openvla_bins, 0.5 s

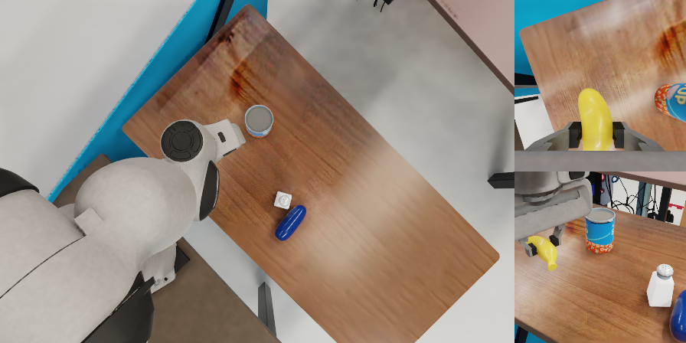R -123 -38 939, 0 4 100, 90 -43 2, 34. Camera 1015, 0 -5 -100

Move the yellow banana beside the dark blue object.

128 128 128 128 129 128 95
